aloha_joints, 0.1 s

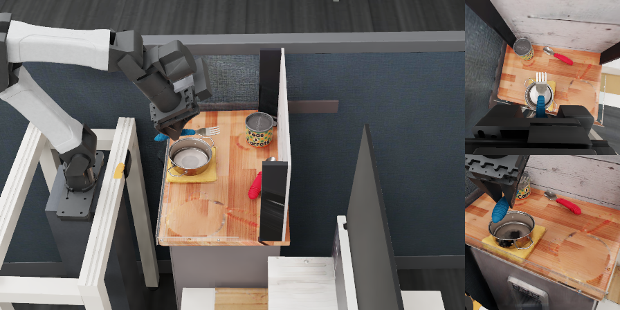R joints 8 62 52 -53 -7 0, 214 50 129, 42 18 -89, 19 -98 -11, 20. Camera 391 -950 1093, -3 70 -72, 100 4 -1
[0.133, 1.089, 0.906, -0.923, -0.123, -0.002, 0.27]

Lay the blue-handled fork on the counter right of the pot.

[-0.050, 1.169, 0.926, -0.921, -0.217, -0.243, 0.21]
